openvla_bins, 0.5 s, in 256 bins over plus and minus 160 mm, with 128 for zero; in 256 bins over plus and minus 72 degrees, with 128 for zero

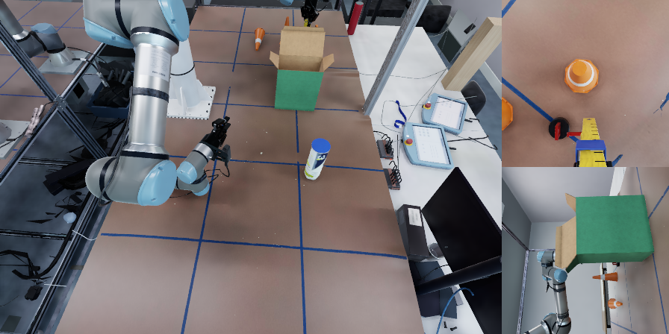R -102 -193 1094, 45 -73 51, 0 57 82, 35. L 344 -868 1556, 0 58 81, 57 66 -48, 23. Camera 995, 0 -57 -82

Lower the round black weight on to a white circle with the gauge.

128 128 128 128 128 128 101 125 131 141 127 128 127 1
